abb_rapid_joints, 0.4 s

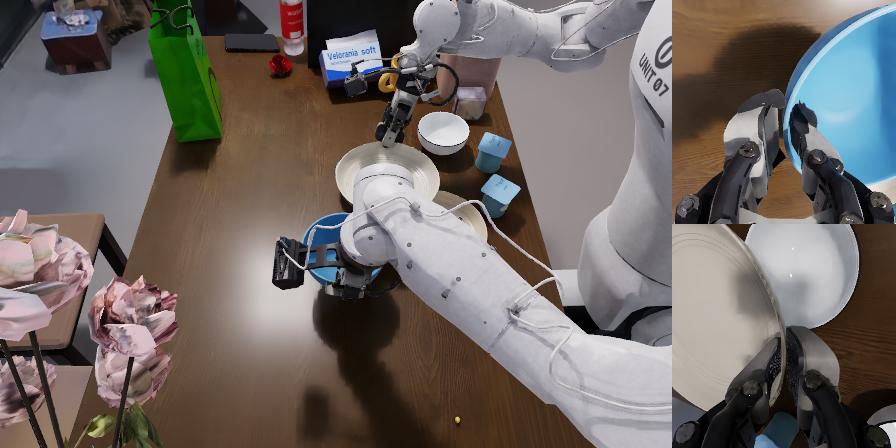R joints -79 -53 87 -109 -30 22 81, 403 -250 121, 33 40 -85, -3 -90 -44, 3. L joints 29 -69 -27 -79 23 46 -70, 488 75 109, 21 -16 -97, -1 -99 16, 5. Camera 492 497 819, 1 -61 -79, -100 -2 0
T_ROB_R: MoveAbsJ [-78.9,-52.5,87.3,-108.8,-30.1,21.5,80.6], vmax, fine, tool0;
T_ROB_R: g_MoveTo 3.2;
T_ROB_L: MoveAbsJ [29.5,-68.8,-27.3,-78.8,23.1,46.2,-70.1], vmax, fine, tool0;
T_ROB_L: g_MoveTo 4.5;

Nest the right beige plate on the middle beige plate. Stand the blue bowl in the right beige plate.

T_ROB_R: MoveAbsJ [-80.4,-45.6,80.0,-113.1,-22.1,14.8,78.2], vmax, fine, tool0;
T_ROB_R: g_MoveTo 0.0;
T_ROB_L: g_MoveTo 0.0;
